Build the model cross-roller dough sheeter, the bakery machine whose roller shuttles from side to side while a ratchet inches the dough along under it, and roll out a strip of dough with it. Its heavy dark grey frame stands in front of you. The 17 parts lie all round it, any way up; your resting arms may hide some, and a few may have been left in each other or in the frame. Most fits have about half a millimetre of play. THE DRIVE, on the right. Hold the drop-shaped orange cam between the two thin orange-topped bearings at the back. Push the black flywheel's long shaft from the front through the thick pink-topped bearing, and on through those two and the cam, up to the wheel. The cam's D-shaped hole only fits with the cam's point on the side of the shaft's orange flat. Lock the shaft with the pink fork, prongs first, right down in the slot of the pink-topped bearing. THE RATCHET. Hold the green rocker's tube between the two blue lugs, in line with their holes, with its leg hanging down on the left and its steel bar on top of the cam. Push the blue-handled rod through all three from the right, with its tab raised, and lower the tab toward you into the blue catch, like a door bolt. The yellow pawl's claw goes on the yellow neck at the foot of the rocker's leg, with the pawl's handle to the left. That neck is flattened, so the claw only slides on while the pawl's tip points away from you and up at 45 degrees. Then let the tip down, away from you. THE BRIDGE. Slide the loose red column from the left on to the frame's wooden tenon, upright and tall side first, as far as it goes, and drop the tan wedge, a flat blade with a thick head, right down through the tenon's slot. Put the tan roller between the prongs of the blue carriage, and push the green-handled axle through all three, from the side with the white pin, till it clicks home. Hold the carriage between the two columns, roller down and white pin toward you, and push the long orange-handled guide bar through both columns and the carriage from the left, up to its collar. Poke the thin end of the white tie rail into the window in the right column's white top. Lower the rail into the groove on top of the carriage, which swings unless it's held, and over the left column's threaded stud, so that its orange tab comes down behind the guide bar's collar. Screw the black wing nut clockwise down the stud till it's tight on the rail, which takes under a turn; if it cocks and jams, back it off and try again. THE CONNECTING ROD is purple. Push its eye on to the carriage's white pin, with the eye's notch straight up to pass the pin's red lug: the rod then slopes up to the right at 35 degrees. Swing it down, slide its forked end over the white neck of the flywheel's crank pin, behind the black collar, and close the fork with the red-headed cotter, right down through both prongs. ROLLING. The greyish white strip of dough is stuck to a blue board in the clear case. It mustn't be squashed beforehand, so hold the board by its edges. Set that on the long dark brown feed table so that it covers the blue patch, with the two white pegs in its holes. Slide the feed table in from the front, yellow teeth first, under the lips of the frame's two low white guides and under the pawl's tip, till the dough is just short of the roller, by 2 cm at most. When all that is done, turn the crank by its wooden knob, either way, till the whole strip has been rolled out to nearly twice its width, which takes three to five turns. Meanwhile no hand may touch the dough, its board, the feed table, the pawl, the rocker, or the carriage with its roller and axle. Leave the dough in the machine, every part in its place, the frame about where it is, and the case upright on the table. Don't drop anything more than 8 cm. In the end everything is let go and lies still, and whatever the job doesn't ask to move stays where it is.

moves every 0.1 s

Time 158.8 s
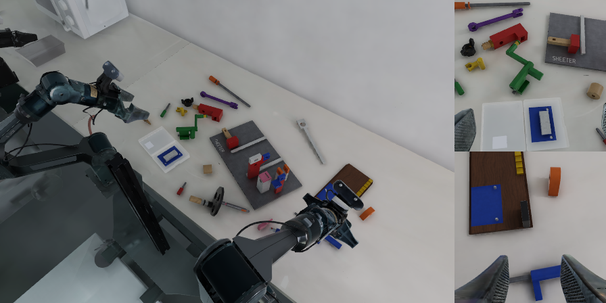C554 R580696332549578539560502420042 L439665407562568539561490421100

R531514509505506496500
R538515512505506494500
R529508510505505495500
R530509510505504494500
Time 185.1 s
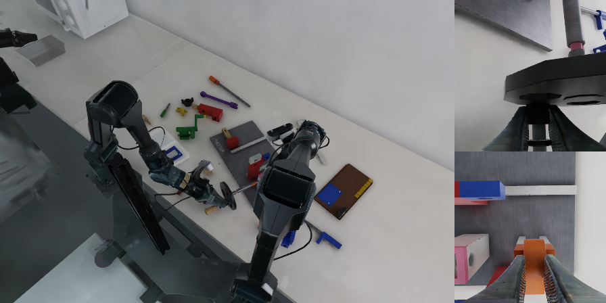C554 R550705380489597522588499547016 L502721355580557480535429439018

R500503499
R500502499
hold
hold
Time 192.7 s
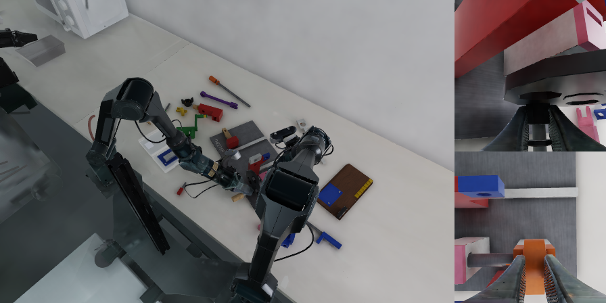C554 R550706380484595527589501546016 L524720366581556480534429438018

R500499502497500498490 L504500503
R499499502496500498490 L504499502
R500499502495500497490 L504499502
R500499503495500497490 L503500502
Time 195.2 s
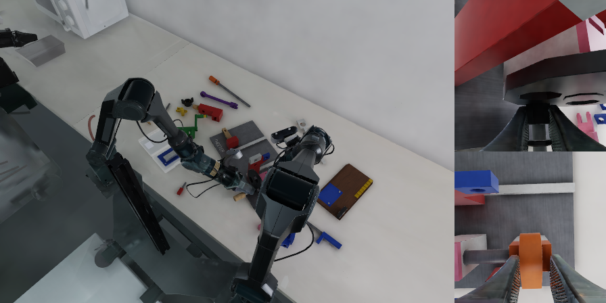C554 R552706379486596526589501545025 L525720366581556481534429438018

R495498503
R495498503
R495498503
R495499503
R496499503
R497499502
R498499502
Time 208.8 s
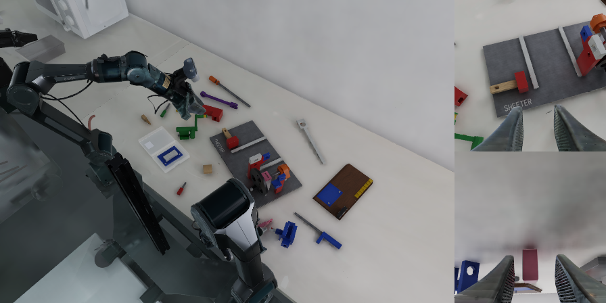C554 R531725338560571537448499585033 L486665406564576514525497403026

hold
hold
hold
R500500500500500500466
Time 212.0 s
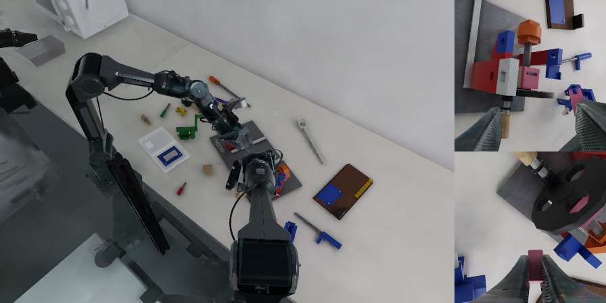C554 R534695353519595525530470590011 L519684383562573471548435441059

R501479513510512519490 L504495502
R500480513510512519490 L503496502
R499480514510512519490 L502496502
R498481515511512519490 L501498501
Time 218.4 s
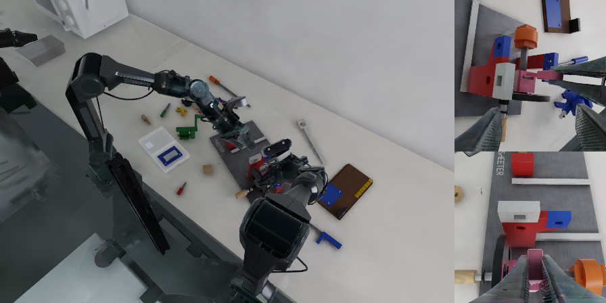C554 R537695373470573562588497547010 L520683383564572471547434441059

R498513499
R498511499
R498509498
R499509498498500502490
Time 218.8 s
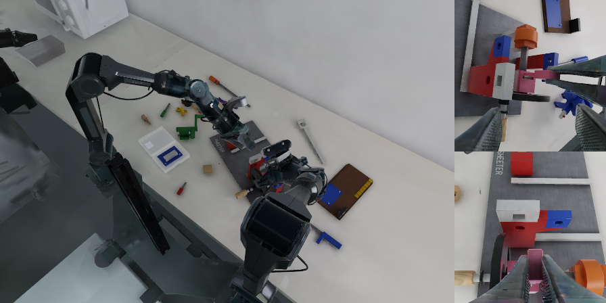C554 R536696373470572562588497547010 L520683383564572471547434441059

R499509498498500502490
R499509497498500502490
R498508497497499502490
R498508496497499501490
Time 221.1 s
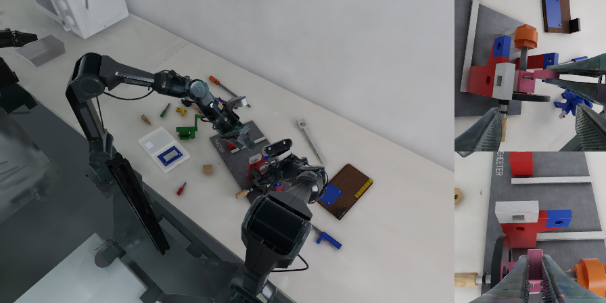C554 R536696373469573561589500546010 L520683383564572471547434441059

R498494498
R499494498
R499494498
R498494499
R499494500
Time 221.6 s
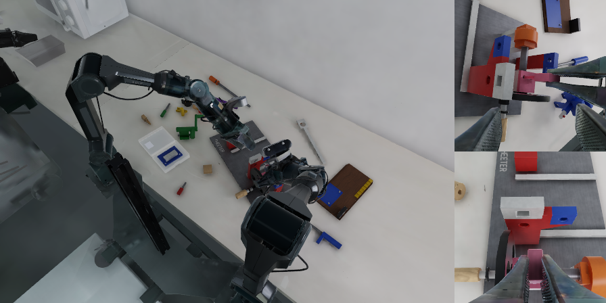C554 R536696372468574559588500548011 L520683383564572471547434441059

R500493502
R500494502
R501496502
R502497503
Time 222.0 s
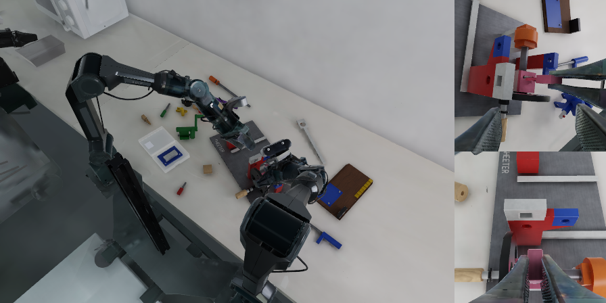C554 R535695372468573560588500548011 L520683383564572471547434441059

R502497503
R502498502
R502498502
R502498502
R501499502
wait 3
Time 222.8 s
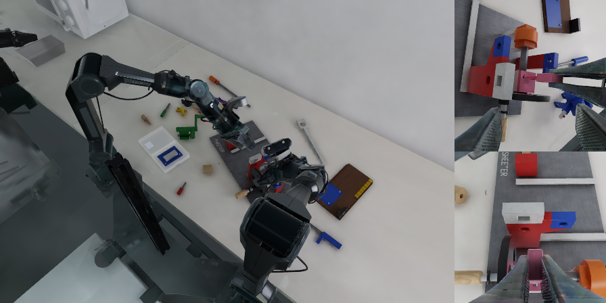C554 R536695373468573560588500547011 L520683383564572471547434441059

hold
R501501500
R502501499
R502501499
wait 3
R501503499
R501505500
R500505500
R500506499
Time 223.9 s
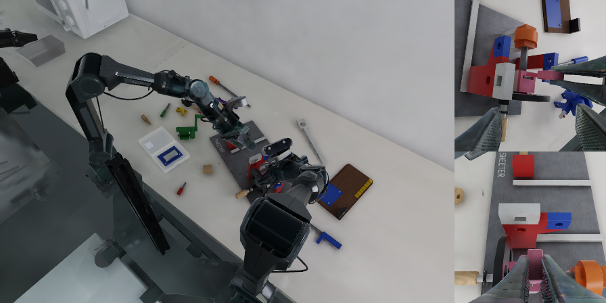C554 R536694373469572561588498547011 L520683383564572471547434441059

R500507498
R499507497
R498507497
R498508497
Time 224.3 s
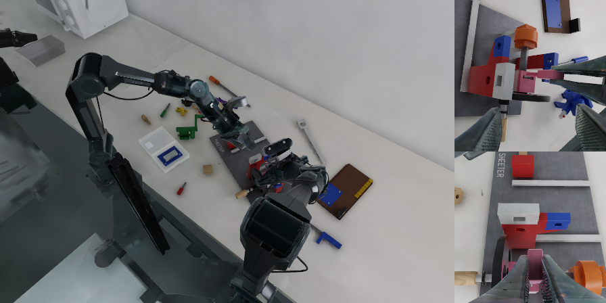C554 R537694373469572562588498547011 L520683383564572471547434441059

R498507497
R497507498
R498507498498499501490
R499506498
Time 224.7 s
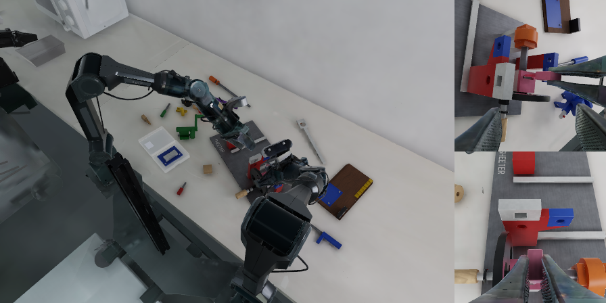C554 R536696373468573561588499547011 L520683383564572471547434441059

R500504498
R500503498
R499506499
R499509499
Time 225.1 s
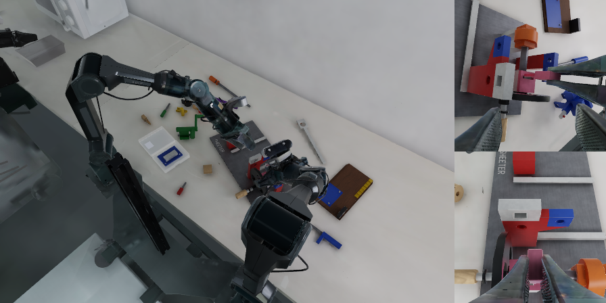C554 R536696373468572561588498548011 L520683383564572471547434441059

R499510499
R500509498
R500509497
R500509496
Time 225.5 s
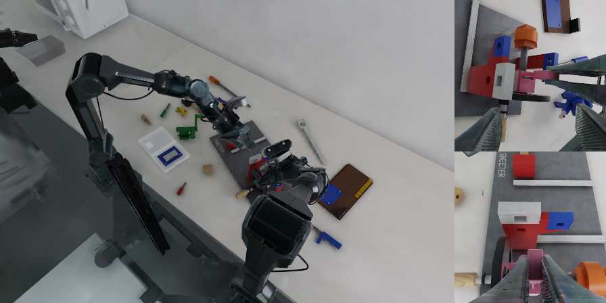C554 R536696373468572562588498548011 L520683383564572471547434441059

R500509496
R500509496
R500509496
R499508496
R499508496
R499508496
R499508496
R499508496
R499509496
R499508496
R499506497
R499503497
R498501497
R498498498
R499496498
R499494498
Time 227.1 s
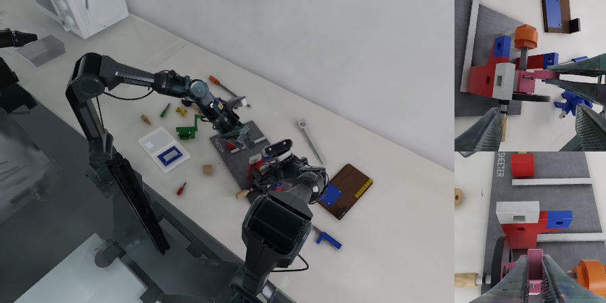C554 R536696373468572561589500546011 L520683383564572471547434441059

R498494498
R498494498
R498494499
R498494499
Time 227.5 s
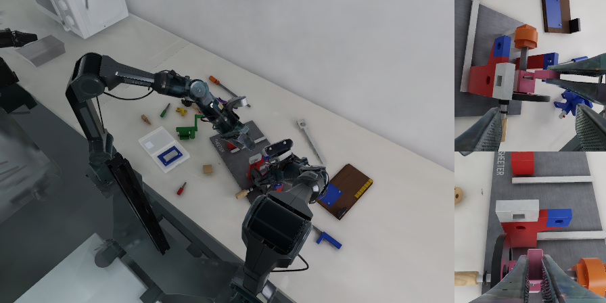C554 R537696373468573561589501546011 L520683383564572471547434441059

R498494499
R497494499
R498495499
R498495500
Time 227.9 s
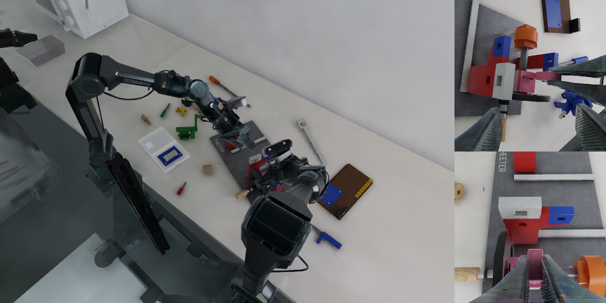C554 R536696372468574559588500548011 L520683383564572471547434441059

R498495501
R499495502
R500496502
R500497502
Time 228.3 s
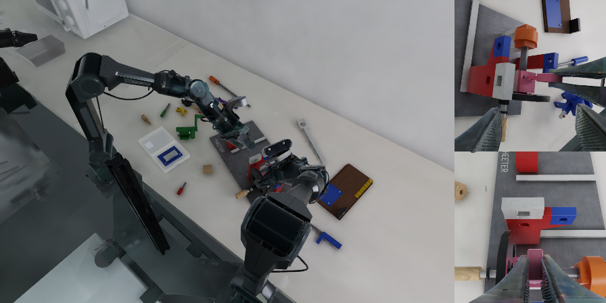C554 R536695372467574559588500548011 L520683383564572471547434441059

R500497502
R500498502
R501499502
hold
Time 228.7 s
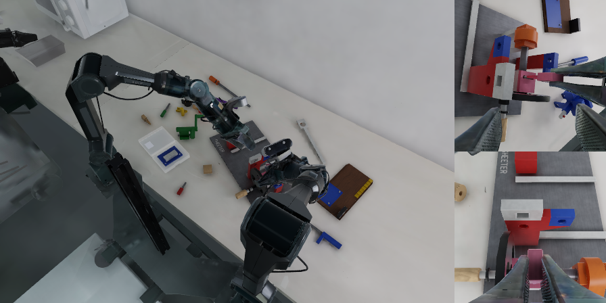C554 R536695372468573560588500548011 L520683383564572471547434441059

hold
hold
hold
R500501500501500500490
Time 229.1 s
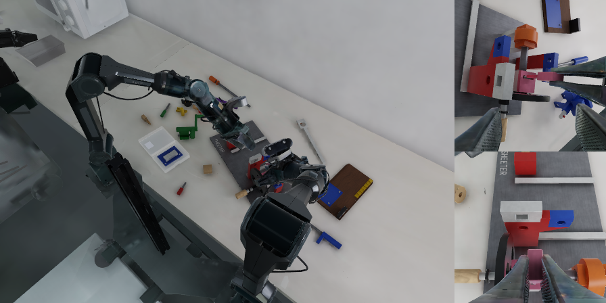C554 R536695373468573560588500548011 L520683383564572471547434441059

R500502499
R500502499
R499503498
R499506497
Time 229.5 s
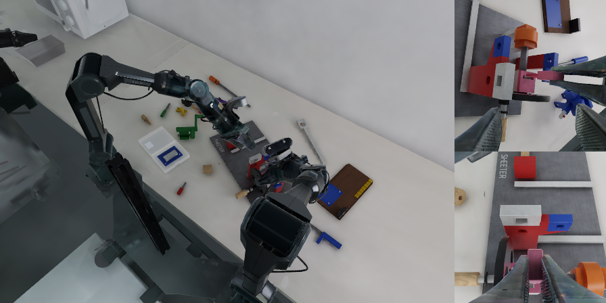C554 R536694373467572561588499548011 L520683383564572471547434441059

R500508497
R501507498
R502507499
R502507498
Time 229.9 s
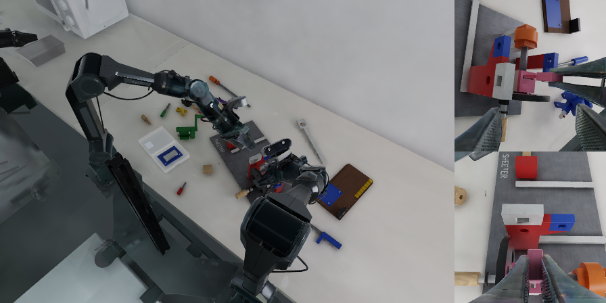C554 R536695373467572561587498549011 L520683383564572471547434441059

R501507497
R501507497
R500507497
R501506499
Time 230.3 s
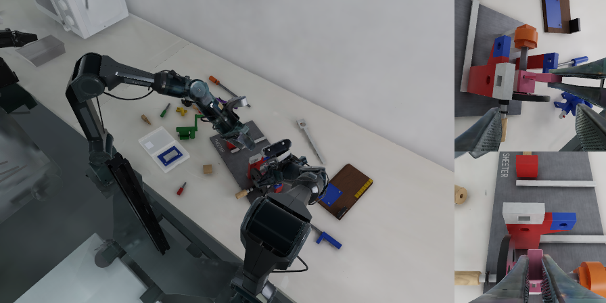C554 R536695373467572561587499548011 L520683383564572471547434441059

R501506499
R501507498498500499490
R502508497
R501508497
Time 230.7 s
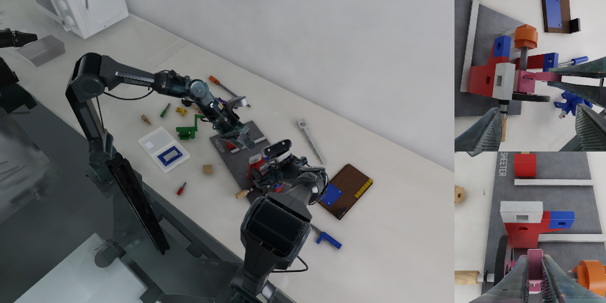C554 R536695373468572561588498548011 L520683383564572471547434441059

R500507497
R500509498
R500511499
R500512499
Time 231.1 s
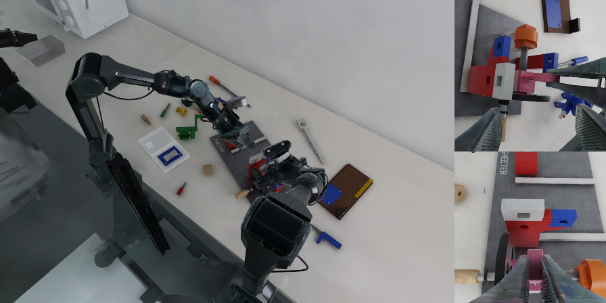C554 R536696373468572561587498548011 L520683383564572471547434441059

R501511499
R502509498
R502506499
R501505499
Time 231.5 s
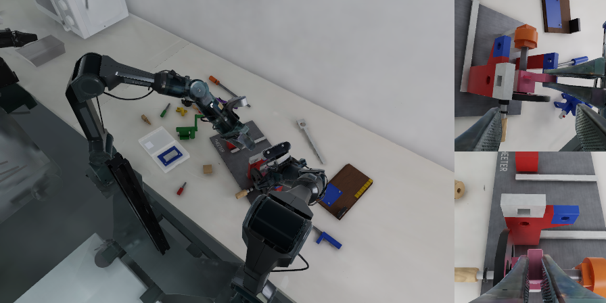C554 R536698372468573561587498549011 L520683383564572471547434441059

R501505499
R501505499
R501504499
R501503499
R500502499
hold
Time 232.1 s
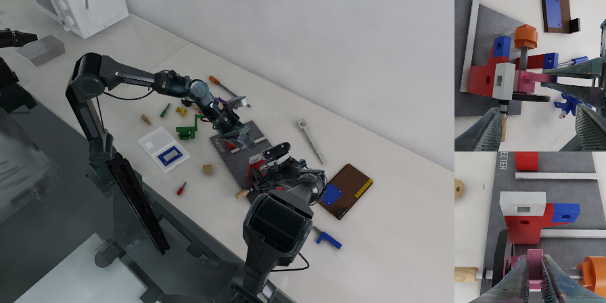C554 R536699372468573560587499549011 L520683383564572471547434441059

hold
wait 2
R501504500
R501506501500501501490
R501506501
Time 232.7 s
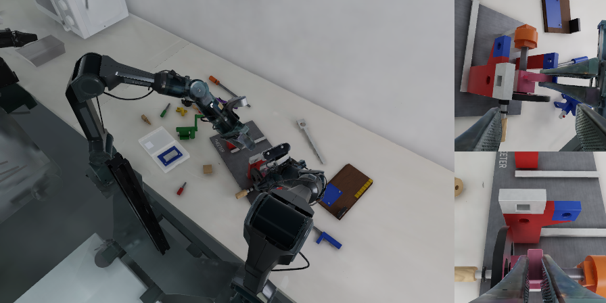C554 R536700372468573560588499548011 L520683383564572471547434441059

R501506500
R501506500
R501506500
R501504500
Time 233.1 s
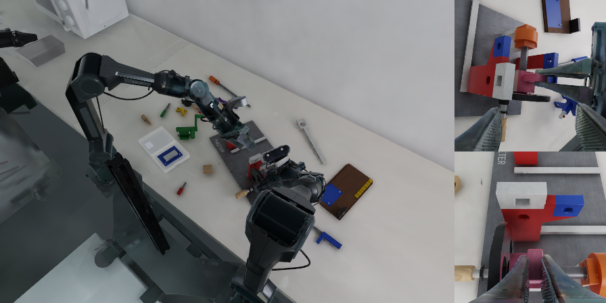C554 R536702372468573560588499548011 L520683383564572471547434441059

R501502500
hold
hold
R500500501501500500514
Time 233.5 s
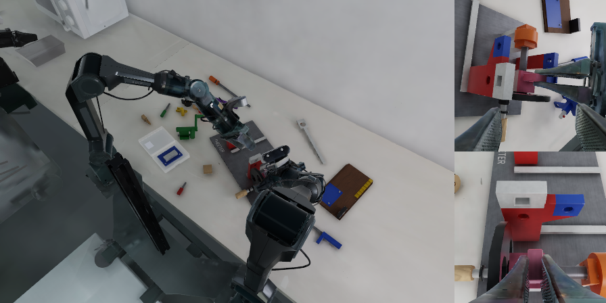C554 R536702372468573561588499548011 L520683383564572471547434441059

R500499501501500500509
R500499501501500500506
R499497501
R499497501
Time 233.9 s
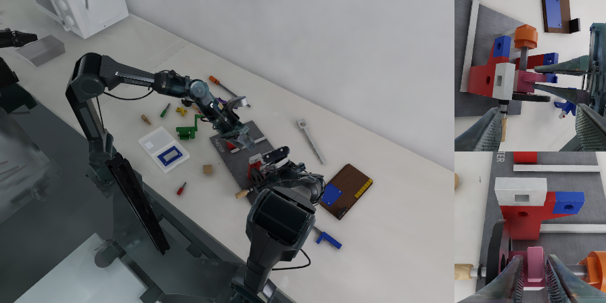C554 R536703372468573561588498548019 L520683383564572471547434441059

R499497501
R499497501
R499497501
R499498501
R499498501
R499498501
R499498500
hold
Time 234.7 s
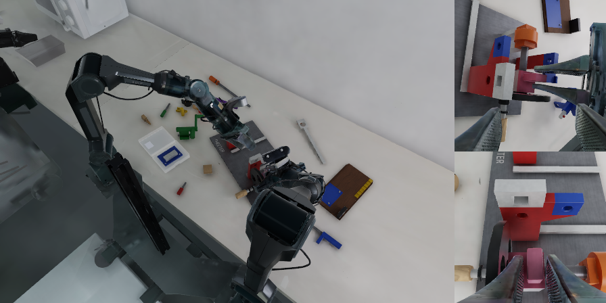C554 R536703372468573561588499548019 L520683383564572471547434441059

hold
hold
hold
hold
R505490493
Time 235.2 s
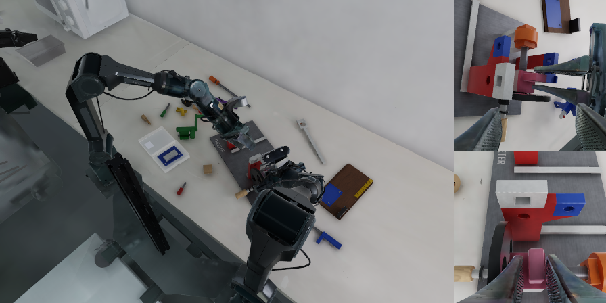C554 R536702372468572561588499548019 L520683383564572471547434441059

R509481485
R514477477498499499500
R517477473497498498500
R523492472492496494500
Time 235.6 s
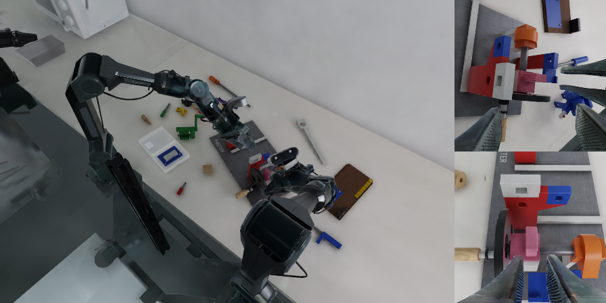C554 R541696365468573560587499549019 L520683383564572471547434441059

R527505473489494492500
R527513475488494491500
R518511484491496494500
R515512486492496495500
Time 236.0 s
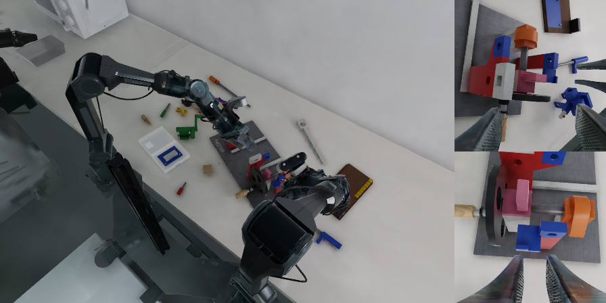C554 R548697358471581550584497554019 L520683383564572471547434441059

R515512488492497496500
R516512488493497496500
R514511490493498497500
R511509492494498497500
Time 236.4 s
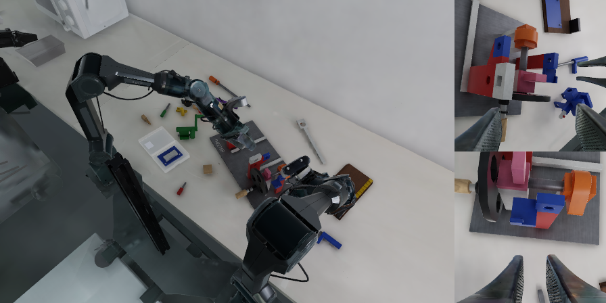C554 R552700355473586544582497557019 L520683383564572471547434441059

R510508493495498498500
R509507493496499498500
R509507494496499498500
R509507494496499498500
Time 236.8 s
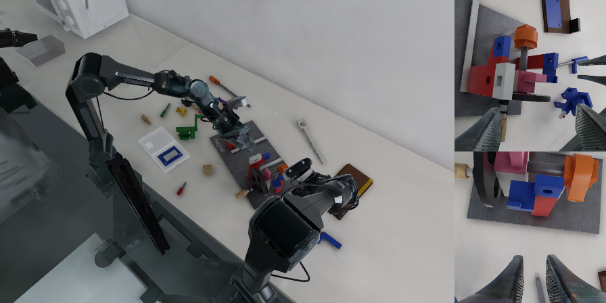C554 R554702353474588541581497558019 L520683383564572471547434441059

R508507495496499498500
R506505497497499499500
R504504498
R503503499
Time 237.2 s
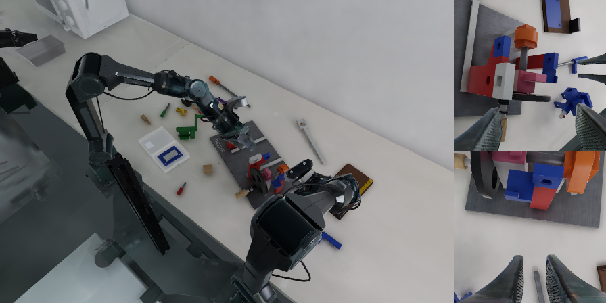C554 R555702352474589539581498559019 L520683383564572471547434441059

R502503499
R502503500
R502503500
R502502500
hold
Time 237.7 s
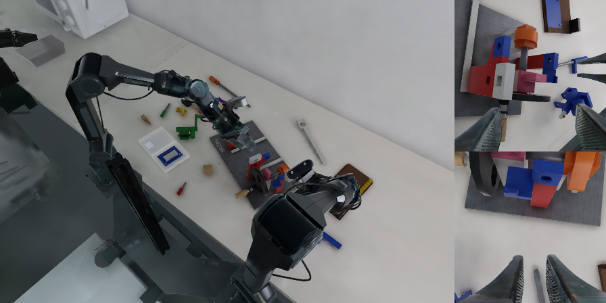C554 R556703352474589538581498559019 L520683383564572471547434441059

hold
hold
hold
R511506491496498497521
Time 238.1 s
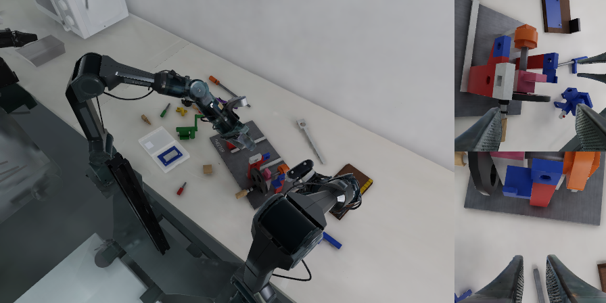C554 R556703352474589537581498559024 L520683383564572471547434441059

R522511481491496494521
R530514474488495492511
R532513470486495491500
R532511469486495492500
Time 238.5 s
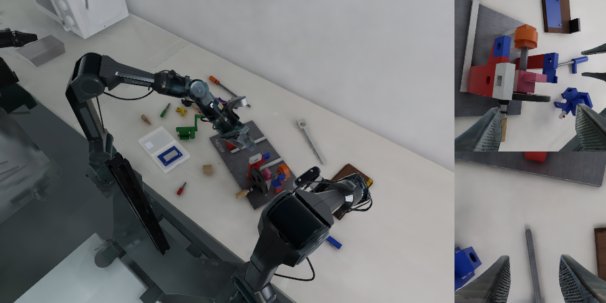C554 R565707344481595524577499564040 L520683383564572471547434441059

R533509469486495492500
R532508469486494492500
R529507472487494492500
R525506476488495494500
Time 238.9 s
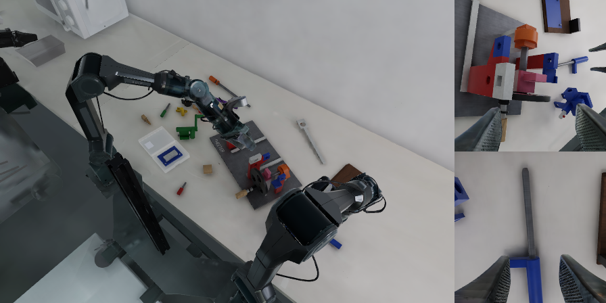C554 R576710335489599509573502569040 L520683383564572471547434441059

R521505480490496495500
R513503487494497497500
R511502490495497497500
R510502491495498498500
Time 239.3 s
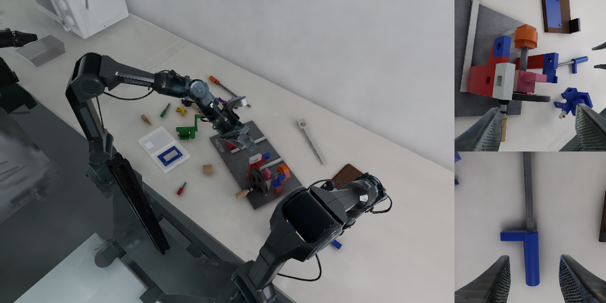C554 R581711331493600502570504571040 L520683383564572471547434441059

R510502491495498498500
R509502491496498498500
R508502492496498498500
R508502493496498498500
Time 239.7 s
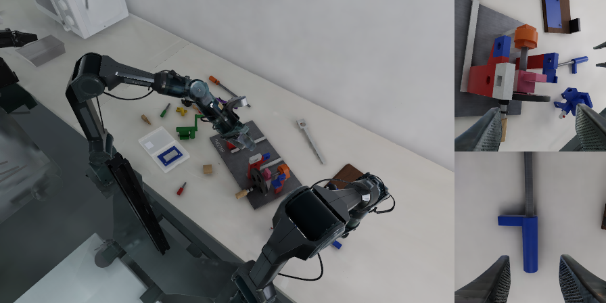C554 R584712329495600497569506572040 L520683383564572471547434441059

R508502493496498498500
R507502494497498498500
R504501495
R502500497
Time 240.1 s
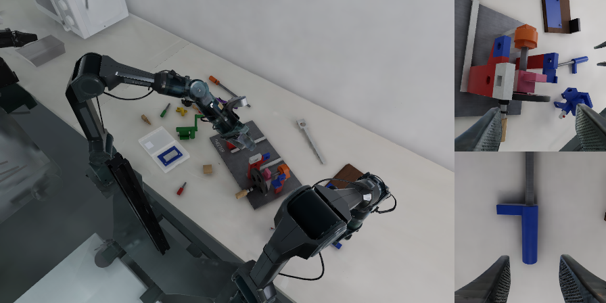C554 R585712328497600494567507574040 L520683383564572471547434441059

hold
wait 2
R501510497499501500500
R501520496
R500518496
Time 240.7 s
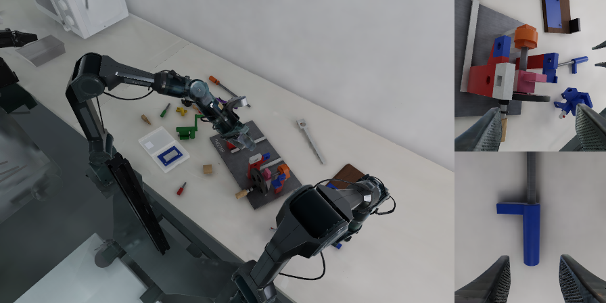C554 R586715327496600493568508573040 L520683383564572471547434441059

R499519496499501501500
R499519497
R498519496
R499517497
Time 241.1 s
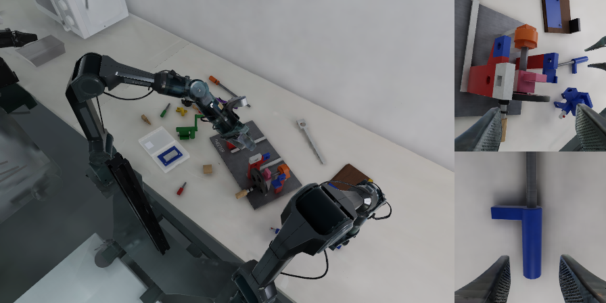C554 R586721326495600492568509573040 L520683383564572471547434441059

R499514497
R498513498
R498512498
R498509498
